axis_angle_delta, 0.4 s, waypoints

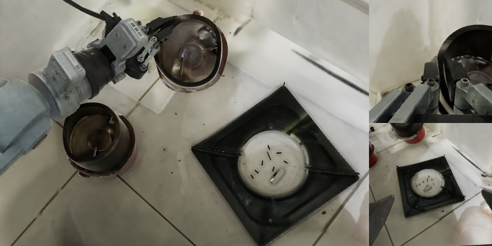R 246 -244 255, 65 41 -64, 54 -84 0, 101. L 526 51 180, 77 -49 -41, -62 -72 -31, 9. Camera 182 -157 861, 25 21 -94, 22 -96 -16

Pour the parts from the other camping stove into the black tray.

right position: 0.0 0.0 0.0
left position: 0.7 2.2 -3.1; rotation: -0.58 0.66 0.48 17.4; gripper: 0.0
